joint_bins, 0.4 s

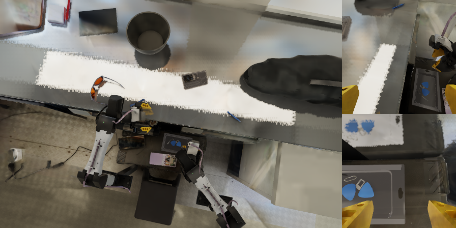R joints 48 87 53 -32 25 42, 277 -105 104, 56 0 -83, 1 -100 1, 58. L joints -2 100 96 -56 64 53, 382 147 312, 20 -90 -38, -97 -23 5, 93. Camera 276 11 1315, 15 3 -99, 20 -98 0

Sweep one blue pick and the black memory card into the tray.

done
